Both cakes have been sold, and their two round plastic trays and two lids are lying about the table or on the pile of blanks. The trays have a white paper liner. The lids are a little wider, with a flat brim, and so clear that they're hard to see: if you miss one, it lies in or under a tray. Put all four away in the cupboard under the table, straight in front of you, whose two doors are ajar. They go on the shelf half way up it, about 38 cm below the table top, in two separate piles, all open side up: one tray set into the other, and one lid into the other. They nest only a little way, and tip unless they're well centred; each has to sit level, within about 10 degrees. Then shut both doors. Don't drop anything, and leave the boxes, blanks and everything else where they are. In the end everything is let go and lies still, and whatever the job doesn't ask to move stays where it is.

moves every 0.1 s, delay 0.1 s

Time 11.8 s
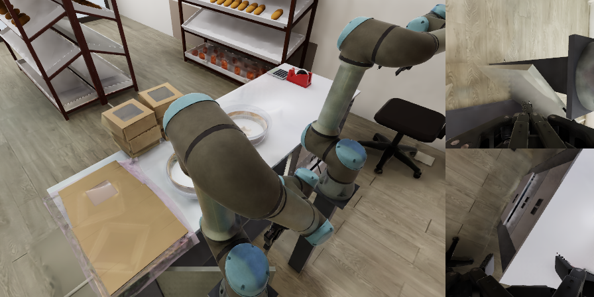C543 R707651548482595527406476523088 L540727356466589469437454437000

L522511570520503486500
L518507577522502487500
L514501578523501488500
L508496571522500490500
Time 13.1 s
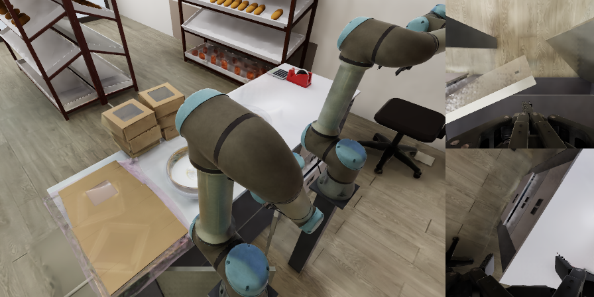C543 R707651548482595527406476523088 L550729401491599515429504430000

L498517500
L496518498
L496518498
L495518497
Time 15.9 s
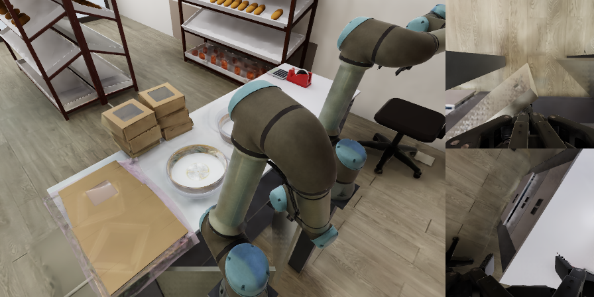C543 R707651548482595527406476523088 L576739393499599511429507429000

L516501497499500498500
L517501497
L517501498
L517500498499501499500
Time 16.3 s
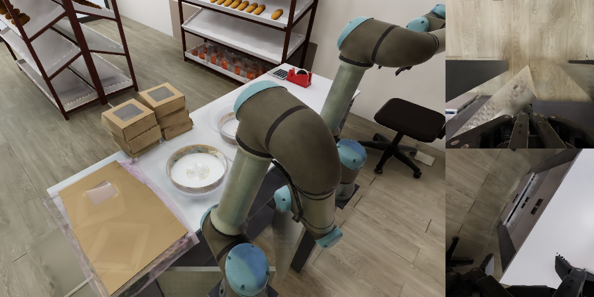C543 R707651548482595527406476523088 L581739392501599510430508429000

L516500499
L516500499499500498500
L516501499
L516501498500500498500
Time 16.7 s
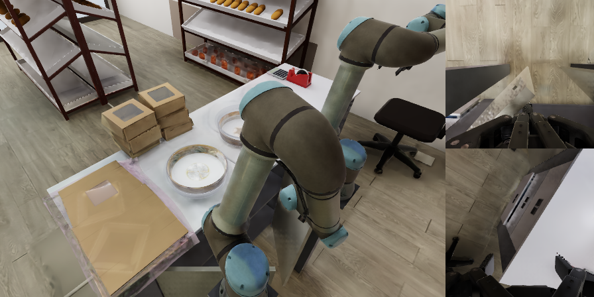C543 R707651548482595527406476523088 L587739391503600509430509430000

L517500499
L516500499499500498500
L517500500
L516501500
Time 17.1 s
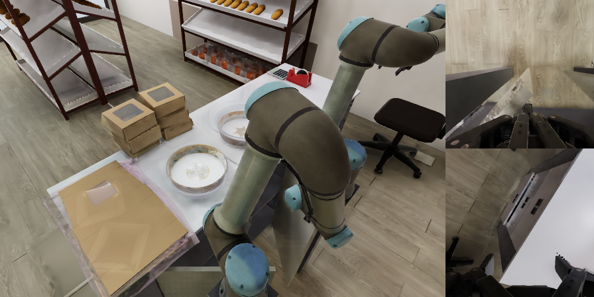C543 R707651548482595527406476523088 L593739391505599509430510430000

L516501500499500499500
L514501500
L512501500499500498500
L511500501
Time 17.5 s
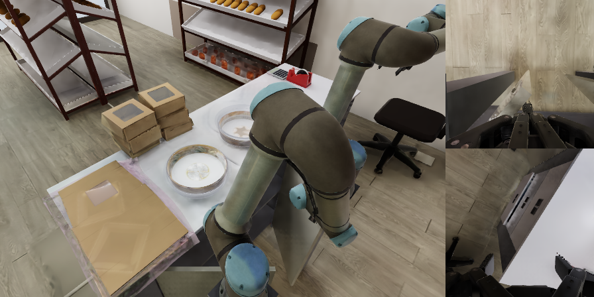C543 R707651548482595527406476523088 L598739391506600508430510429000

L497481498
L484461496500499501500
L468449493501495505540
L461454491502490509540
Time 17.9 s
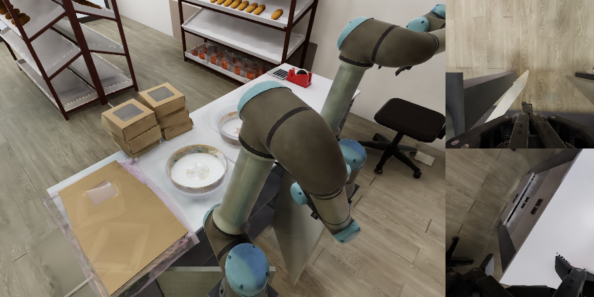C543 R707651548482595527406476523088 L597730390507599508431510429000

L457457490503486511540
L457457489503485512532
L472474493502490508519
L490488497501496503507
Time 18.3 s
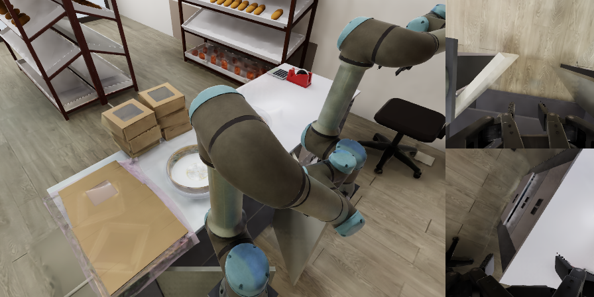C543 R707651548482595527406476523088 L581713387490599511444504417044

hold
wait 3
L494501504500498502500
L477502516502491506500
L452502532504480513500
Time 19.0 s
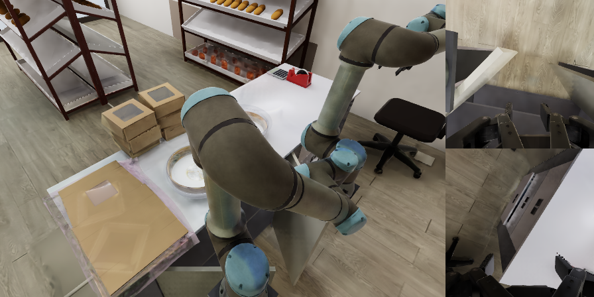C543 R707651548482595527406476523088 L580713388489599511445503417045

L427499544506470518500
L405495548506464523500
L388490545507461526500
L379483537507460529500
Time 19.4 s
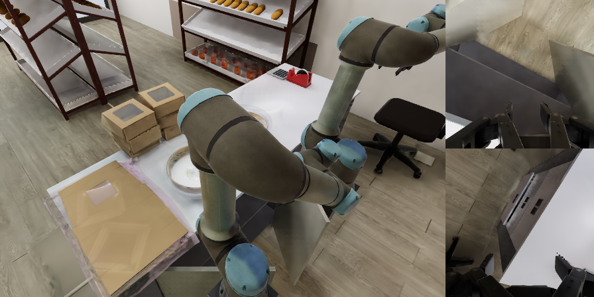C543 R707651548482595527406476523088 L547712405458590507485500401045

L376477525507462530500
L381473514505465529500
L392471505504470527500
L409473499503476523500
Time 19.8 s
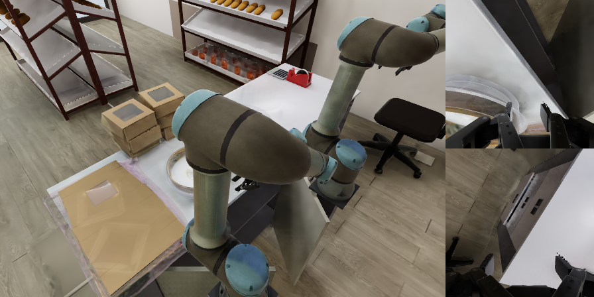C543 R707651548482595527406476523088 L507705411431572489524509403045

L431477496502483518500
L458486497501490511500
L482493499500495505500
L496498501
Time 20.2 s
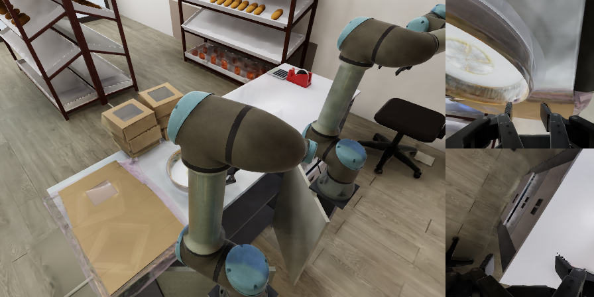C543 R707651548482595527406476523088 L484697410421556476541518410045

hold
hold
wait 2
L500506501
L500512500
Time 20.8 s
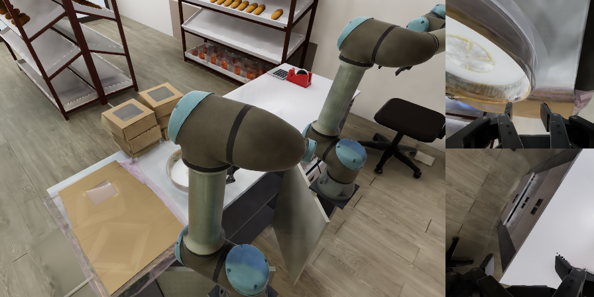C543 R707651548482595527406476523088 L484697410421556475541518411045

L500517500
L499517497
L500517497
L500517497
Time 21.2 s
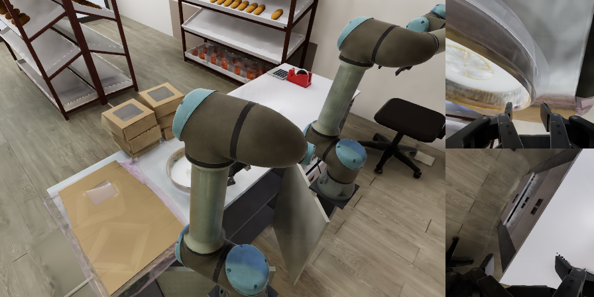C543 R707651548482595527406476523088 L484702411421556475541518411045

L500515497500501500460
L499513497500501500460
L499508497500501500460
L499504498499500500471
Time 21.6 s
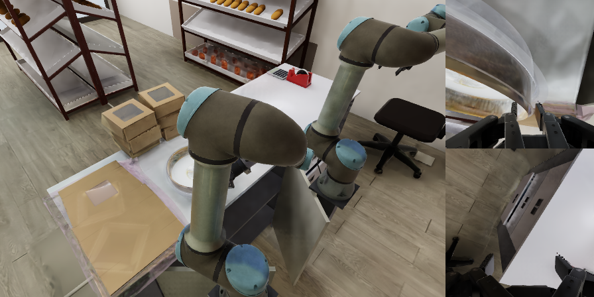C543 R707651548482595527406476523088 L484707411421557476541519411022

L498501498499500500486
L499501498499500500495
L499500499500500500495
L500500499500500501495
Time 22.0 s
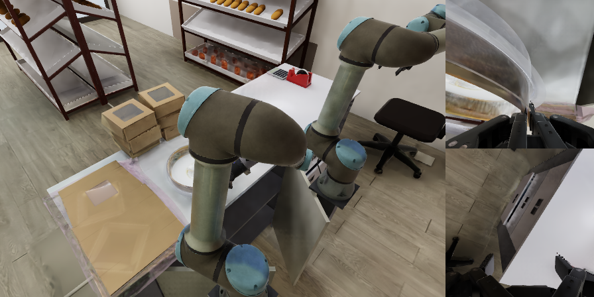C543 R707651548482595527406476523088 L484708410421557475541518411005

L499488499
L499476499
L500466501
L502466502
L508465496501501499495
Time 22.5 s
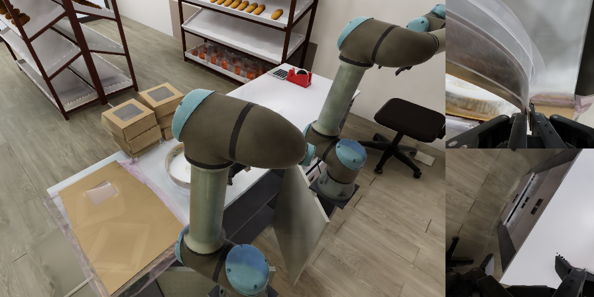C543 R707651548482595527406476523088 L484700410421556475541518410005

L514464491501503499495
L525464483501505499495
L531465479500506500495
L523478485500504500495
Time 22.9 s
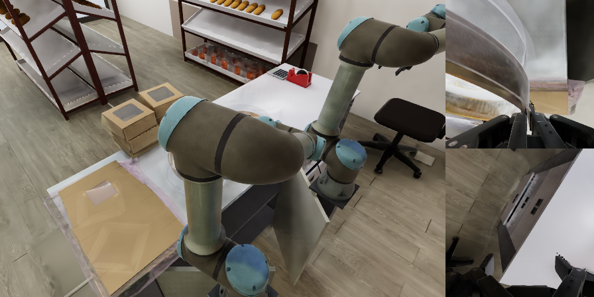C543 R707651548482595527406476523088 L490687405420556478537518409005

L509491493
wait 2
L507502500
L526507496501500498495
L554515490501500497495
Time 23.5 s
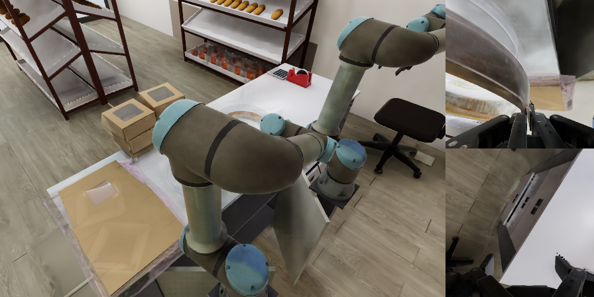C543 R707651548482595527406476523088 L496684402420556480535518408005

L581522480501500496495
L598526467500500497495
L607528450500501497495
L607527434
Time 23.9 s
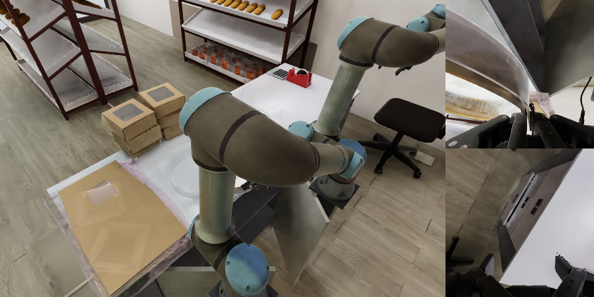C543 R707651548482595527406476523088 L529693391422560481535517408005

L601526421500500500495
L588522413
L572519411499499503495
L554514418500500503495
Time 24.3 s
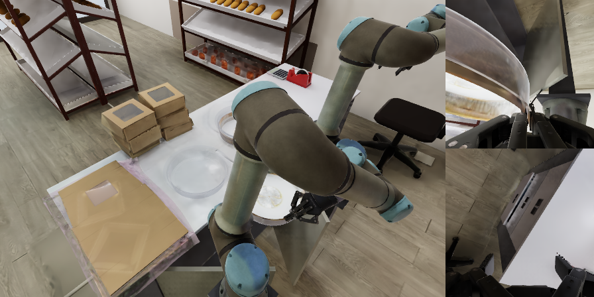C543 R707651548482595527406476523088 L561702360422559481535517408005

L537510433500500504495
L522506457
L510503481
L504500496
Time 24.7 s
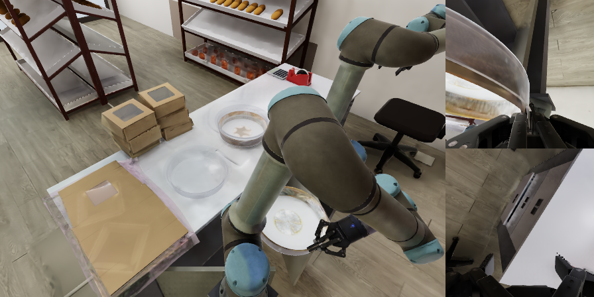C543 R707651548482595527406476523088 L571704342419556481535518408005

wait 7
L499504501
L498514506500502499495
L494529513500505499495
L487545519500509499495
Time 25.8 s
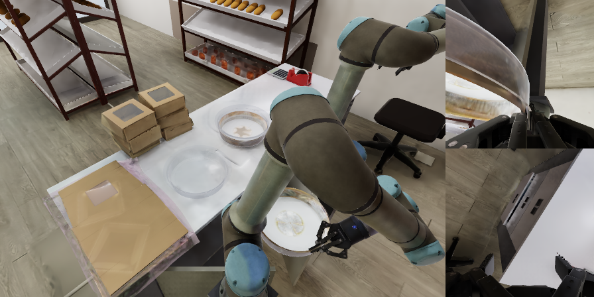C543 R707651548482595527406476523088 L572707343420557482534518408005

L481556524500511499495
L476564529500514499495
L470568533500515500495
L464569535500517500495
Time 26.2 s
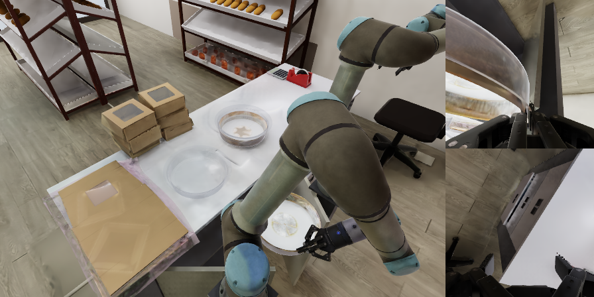C543 R707651548482595527406476523088 L565730354420560496518517403005

L458566536500517500495
L453561537500518500495
L449554536500517501495
L447545535500517502495
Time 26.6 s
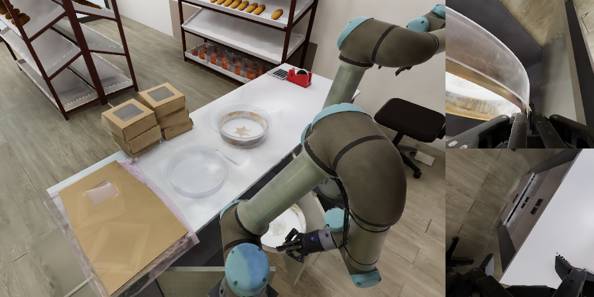C543 R707651548482595527406476523088 L553751366421561512499517402005

L447535532501517503495
L450525529501516503495
L454517525501514503495
L460510522500512503495
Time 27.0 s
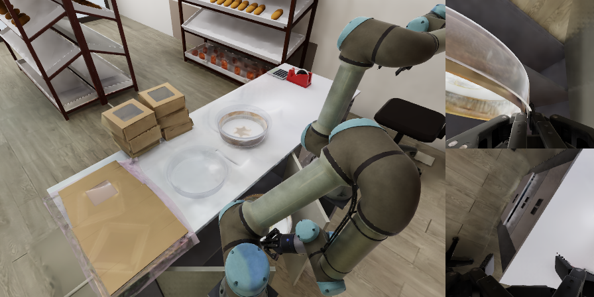C543 R707651548482595527406476523088 L536764378424559528478518404005

L466505517501510503495
L473501513501508503495
L482499507500505502495
L489499503
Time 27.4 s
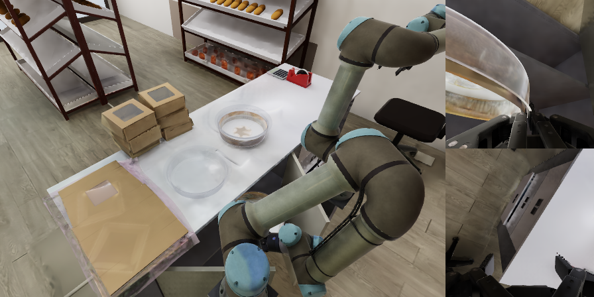C543 R707651548482595527406476523088 L526766384427557538466519408005

L494499500
L495498500
L495498499
L495498500
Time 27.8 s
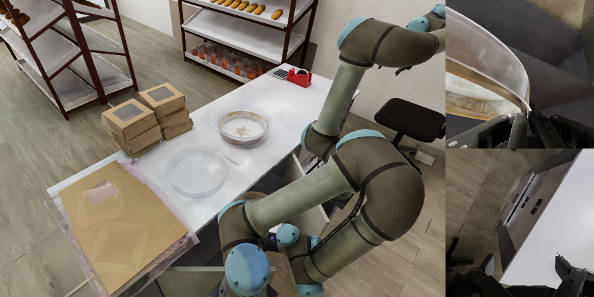C543 R707651548482595527406476523088 L525766384427557539465518408005

L497499499
L498499500
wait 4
L503504504
L511516514499500498495
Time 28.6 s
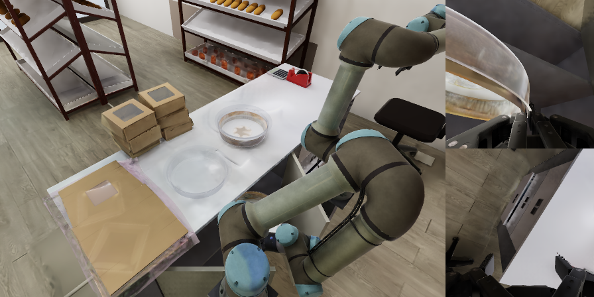C543 R707651548482595527406476523088 L524766384427556539465518408005

L521533532497500496495
L527548553496500495495
L523555573497499495495
L510557589499499496495
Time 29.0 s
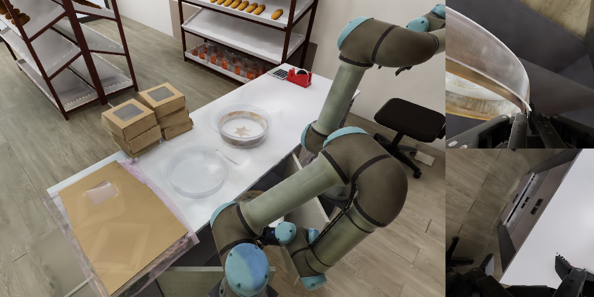C543 R707651548482595527406476523088 L531780401429561536466515407005

L491554600501498498495
L470549602502498501495
L454541595503497503495
L446532579503496504495
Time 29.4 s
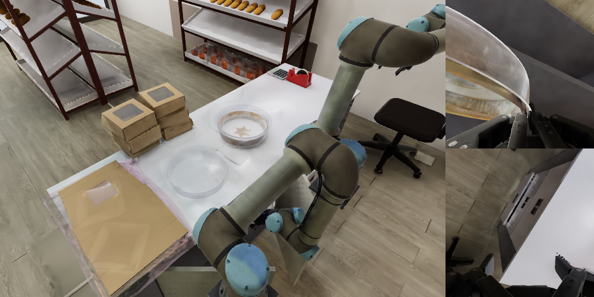C543 R707651548482595527406476523088 L525796432429561535468516407005

L449522559503496504495
L464513536502497503495
L484506517
L498502506
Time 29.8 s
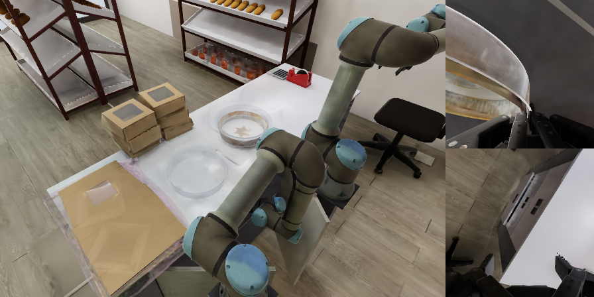C543 R707651548482595527406476523088 L508804451424556534471517406005

L503501503
L503501503
L503501503
L502500502
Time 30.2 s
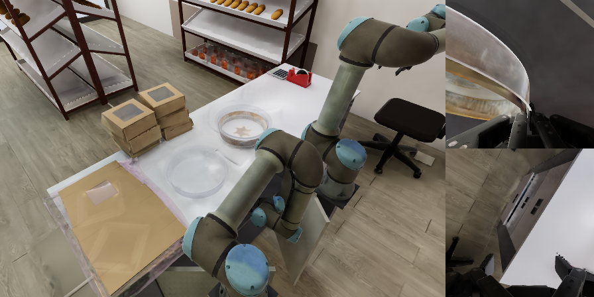C543 R707651548482595527406476523088 L507804452424556534471517406005

hold
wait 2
L501505501
L501510501
L500513501
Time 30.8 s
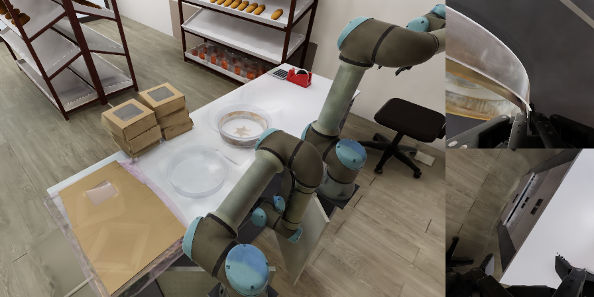C543 R707651548482595527406476523088 L508806452424556534471518406005

L500511500
L500509500
L500508500
L500505500
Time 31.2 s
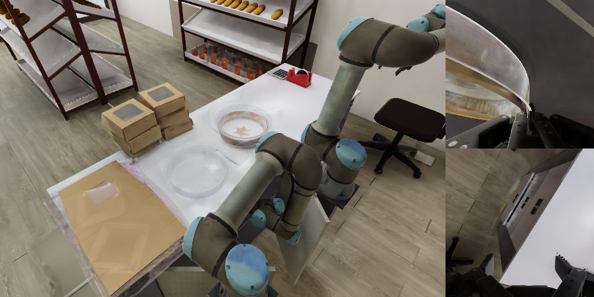C543 R707651548482595527406476523088 L508809452424556534471518406005

L500503500
L500501500501500500539
L500501500500500500539
L500500500500500500539
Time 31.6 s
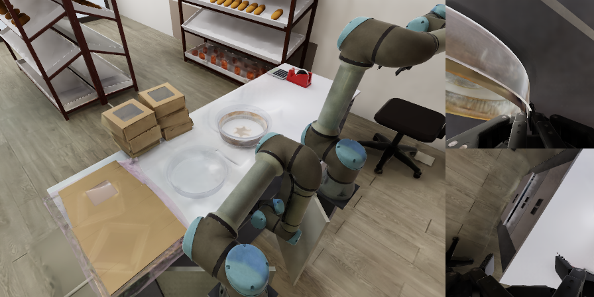C543 R707651548482595527406476523088 L508810452424556534471518406011

L499500500500500500528
L499500500501500500515
hold
L501479496
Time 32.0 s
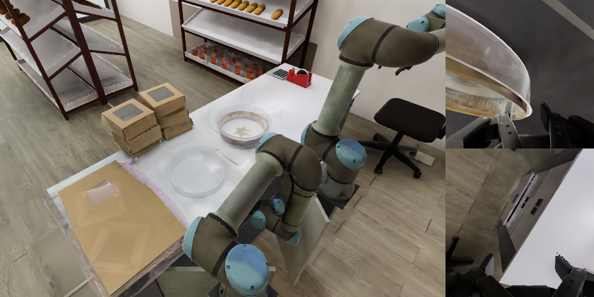C543 R707651548482595527406476523088 L508810453425556534471519406044

L503457493
L509444481
L514449471500501500500
L519453463
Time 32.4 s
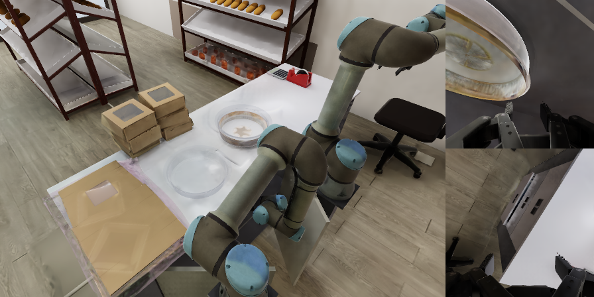C543 R707651548482595527406476523088 L510796449424556534471519406044

L519454462
L519455462499501500500
L519455462
L519455462
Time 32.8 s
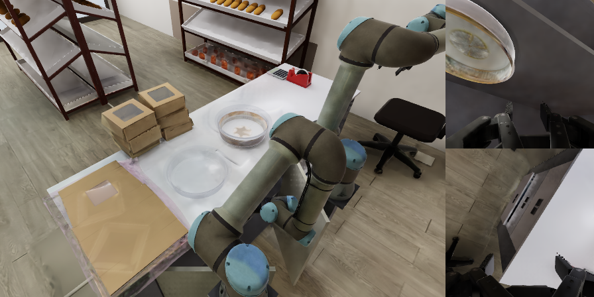C543 R707651548482595527406476523088 L517780435425556535470518406044

L519455462500501500500
L518455462
L519455462500502500500
L517454463501500500500
